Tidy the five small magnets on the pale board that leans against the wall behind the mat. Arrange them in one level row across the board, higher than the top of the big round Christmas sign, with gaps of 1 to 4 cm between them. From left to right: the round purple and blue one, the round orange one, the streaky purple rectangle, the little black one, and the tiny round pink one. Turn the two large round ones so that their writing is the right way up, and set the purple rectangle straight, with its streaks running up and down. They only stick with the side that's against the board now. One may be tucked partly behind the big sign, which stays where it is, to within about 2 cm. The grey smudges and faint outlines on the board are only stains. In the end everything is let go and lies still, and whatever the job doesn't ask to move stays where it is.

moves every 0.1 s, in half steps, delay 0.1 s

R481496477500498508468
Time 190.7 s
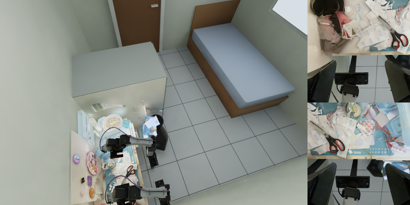C558 R422816322452586485472501596087 L446818245453587487474500596087

R460494454499494516468
R460494456499496516481
R448494450497496522500
R438492445497498528500
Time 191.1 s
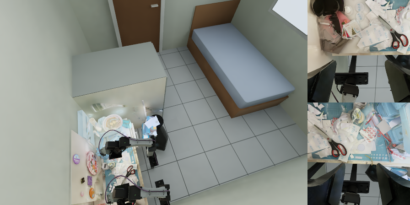C558 R420815317449584483468500595056 L446818245453587487474500596087

R433490437496496534500
R427480431496496542500
R425472433496496548500
R435466443496498546500
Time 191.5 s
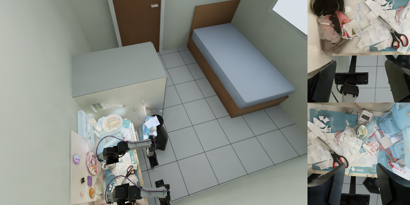C558 R411818307441578480463495593056 L446818245453587487474500596087

R435456443494498550500
R433448441493498556500
R442448449494498552500
R438446445494498554500
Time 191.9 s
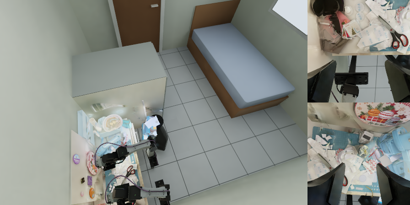C558 R404819298431569478460489591056 L446818245453587487474500596087

R433440443493498556500
R440442449496498552500
R436440445496498554500
R431444443498498554500
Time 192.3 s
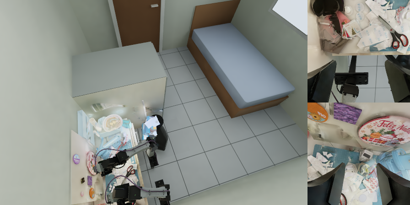C558 R396818288419553475460481590056 L446818245453587487474500596087

R431452441498498550500
R427460441498498546500
R428466447498500540500
R434468455498500536500
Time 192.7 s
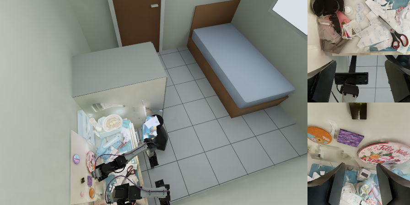C558 R387815280411537473462473588056 L446818245453587487474500596087

R449468466497500530500
R457468474497500526500
R463472480497500522500
R465478480497500518500
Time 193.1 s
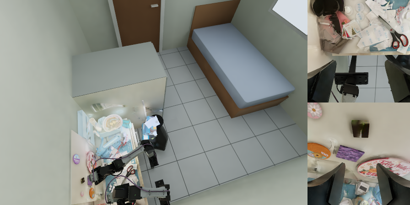C558 R380815275408528472464469588056 L446818245453587487474500596087

R469482483497500514500
R475478487497502514500
R474472489495502514500
R474466489495502514500
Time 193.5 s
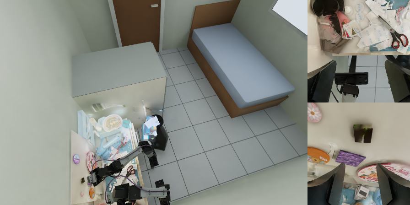C558 R377817274408527472464467587056 L446818245453587487474500596087

R472466489495500512500
R472464491495500512500
R478460493493500514500
R484460491493500514500
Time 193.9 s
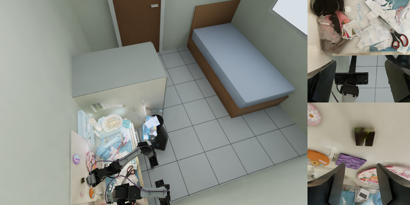C558 R375818273408527473464467587056 L446818245453587487474500596087

R486460493493500514500
R486462493493500512500
R488464493495500512500
R488464493495500512500
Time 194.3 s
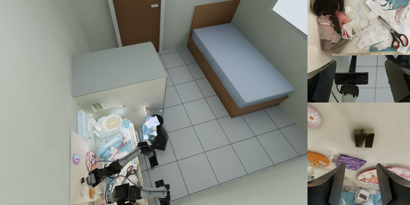C558 R374818272408526472465467587056 L446818245453587487474500596087

R490468496496500510500
R492476496496500508500
R496488498
hold
